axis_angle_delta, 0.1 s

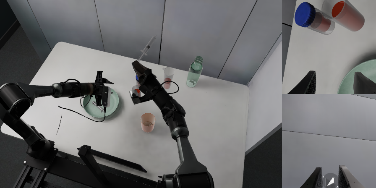R 297 -60 441, 58 79 20, -25 -6 97, 17. L 349 96 149, 61 -42 -67, -78 -21 -59, 37. Camera -209 -231 1119, 50 15 -85, 29 -96 0

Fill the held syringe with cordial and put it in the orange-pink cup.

right position: -1.3 -1.6 -3.8; rotation: 0.51 0.86 -0.06 24.5; gripper: 0.0
left position: -1.1 1.8 -1.2; rotation: 1.00 0.03 -0.09 15.2; gripper: 3.8
